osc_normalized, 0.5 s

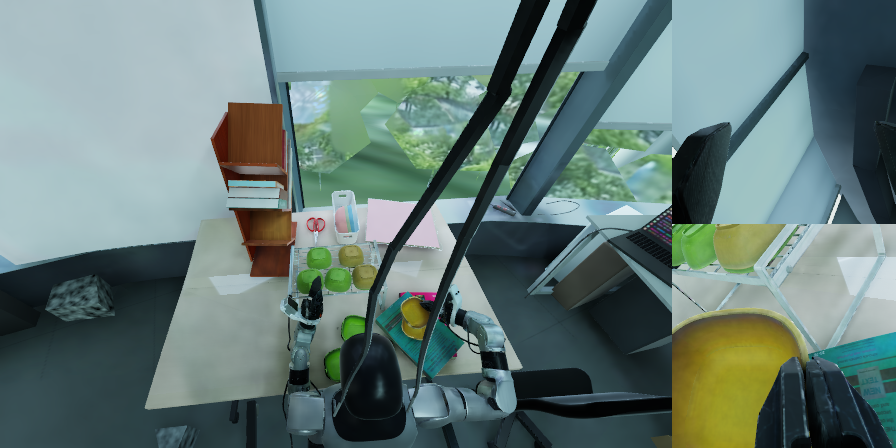R 285 -224 178, 61 72 -34, 56 -69 -45, 4. L 289 102 324, 48 -31 82, -87 -6 48, 68. Camera -115 66 1021, 67 -3 -74, -6 -100 -1

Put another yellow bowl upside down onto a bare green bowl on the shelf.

[0.071, 0.240, 0.236, 0.310, -0.141, 0.138, 1.00, -0.032, -0.043, 0.020, -0.022, 0.002, -0.006, -0.63]
